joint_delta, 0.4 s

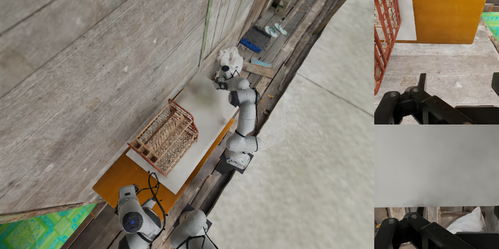R joints -54 50 6 -89 -18 146 52, 473 -883 -16, 1 -16 -99, 100 1 1, 88. L joints -10 -50 9 -127 10 106 -5, 379 377 572, 47 2 -88, -3 100 0, 84. Camera 119 186 1576, 22 -30 -93, -80 -60 0

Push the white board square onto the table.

R513434519383531505516499 L500500500500500500499501
